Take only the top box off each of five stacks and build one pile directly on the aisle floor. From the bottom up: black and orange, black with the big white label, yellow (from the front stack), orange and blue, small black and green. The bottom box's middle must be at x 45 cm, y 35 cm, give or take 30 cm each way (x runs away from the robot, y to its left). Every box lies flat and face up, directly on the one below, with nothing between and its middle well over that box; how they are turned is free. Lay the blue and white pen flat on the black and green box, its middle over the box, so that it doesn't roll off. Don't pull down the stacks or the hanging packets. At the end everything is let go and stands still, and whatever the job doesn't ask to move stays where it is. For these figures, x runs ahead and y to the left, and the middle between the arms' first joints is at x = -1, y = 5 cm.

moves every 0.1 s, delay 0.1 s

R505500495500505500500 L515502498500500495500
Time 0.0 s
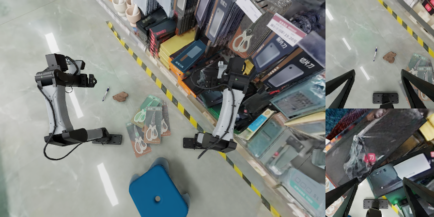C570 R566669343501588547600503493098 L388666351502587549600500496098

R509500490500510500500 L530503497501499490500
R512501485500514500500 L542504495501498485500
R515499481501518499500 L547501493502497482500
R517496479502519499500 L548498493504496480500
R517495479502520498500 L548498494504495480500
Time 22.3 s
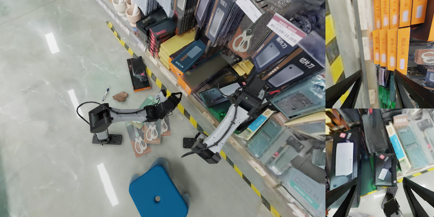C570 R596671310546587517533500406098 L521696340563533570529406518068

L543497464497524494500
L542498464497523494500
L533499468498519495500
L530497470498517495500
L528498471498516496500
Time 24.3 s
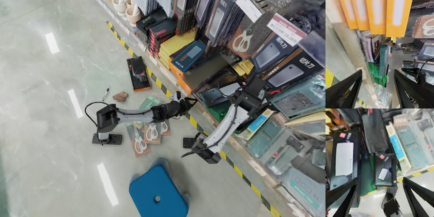C570 R596671310546587517533500406098 L541693326586527543525404512068

L503499496
hold
hold
L499501502
L499501502
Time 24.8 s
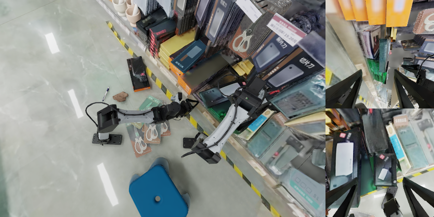C570 R596671310546587517533500406098 L542693325587527541524404512068

L499501502
L499501502
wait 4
L514501503
L529502504
L531504504
L532510503499500503500
L533514502498500505500
L530512501498500505500
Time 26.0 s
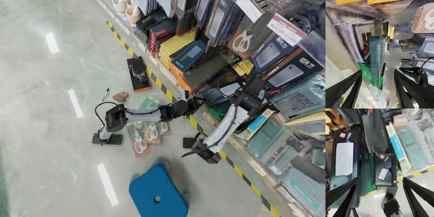C570 R596671310546587517533500406098 L556690328588522541519402510068

L520526498498500506500
L512538496498500507500
L504542495498500506500
L499539494498499505500
L494529493499499503500
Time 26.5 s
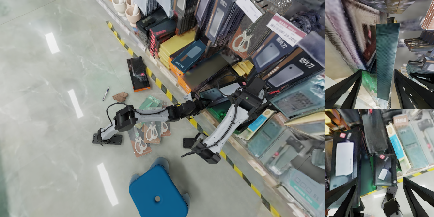C570 R596671310546587517533500406098 L562699329588525541523403511068

L490528492498499504500
L486528489499499503500
L483527486500499502500
L479526483500499502500
L477524481501499502500
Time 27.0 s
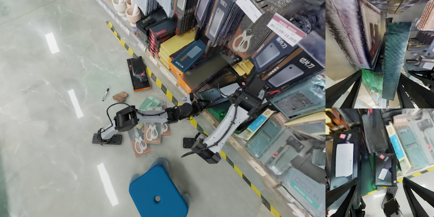C570 R596671310546587517533500406098 L560699327590516541513401509069

L477521480501500502500
L477517480502500502500
L483505489503500501500
L488492497504500499500
L491481505505499497500
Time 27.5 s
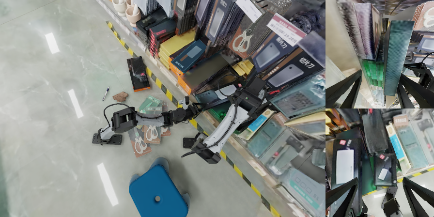C570 R596671310546587517533500406098 L555699323591508542506400507069

L492469509506499494500
L498472510506500494500
L503476510505500494500
L506480511504499495500
L508485510503500496500
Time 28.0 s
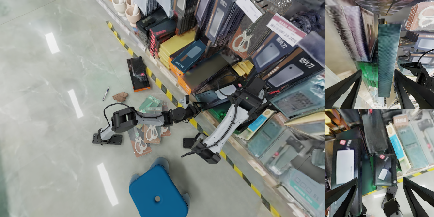C570 R596671310546587517533500406098 L556693325591502542501400503069

L508498508
L507507508
L504508507
L499506504
L495503502
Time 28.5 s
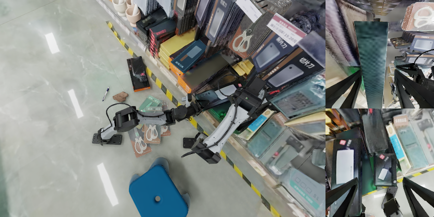C570 R596671310546587517533500406098 L559693327591500542499400502069

L494503501
L494503501501500502460
L494503501501500502460
L494503501501500502460
L494503501501500502479
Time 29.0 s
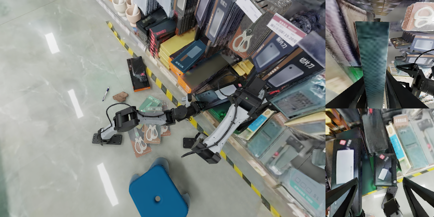C570 R596671310546587517533500406098 L559693327591500542499400502022

L494502501501500502488
L495501501501500502488
L496501501500500502488
L496501502
L497501502
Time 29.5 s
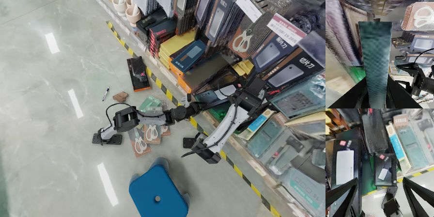C570 R596671310546587517533500406098 L558693326591500542499400501022

L498501502
hold
hold
hold
hold
hold
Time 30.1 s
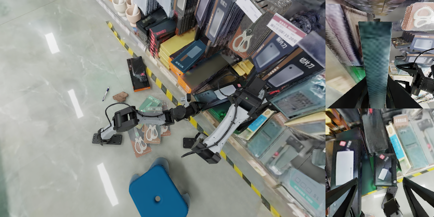C570 R596671310546587517533500406098 L558693327591500542500400501022

L500502501
L500502501
L500502501
L492501488500498501490
L484499475500497501490
L482499471500496500490
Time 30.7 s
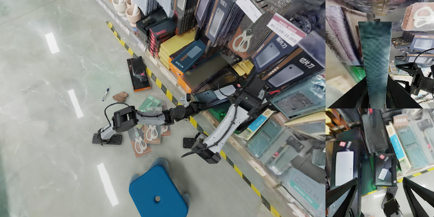C570 R596671310546587517533500406098 L555692326591501543501400501022

L481498465500495500490
L481498460501495499490
L482497462501496499490
L479496462501496498490
L475495463501496498490
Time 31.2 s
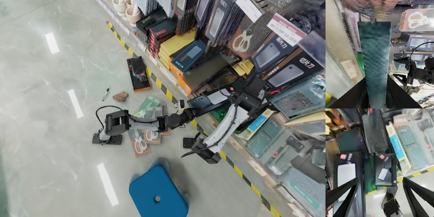C570 R596671310546587517533500406098 L546692315587503549503400502022

L474495465501496497490
L471493467502496497490
L468493469502496497490
L463491471501495496490
L474491479501496496490
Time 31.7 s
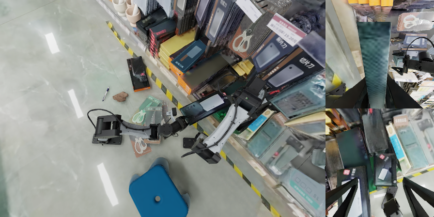C570 R596671310546587517533500406098 L533691303585504552504400501022

L474490480501496495490
L471490480501496495490
L462489476501495495490
L471488480501496495490
L471487481500495495490
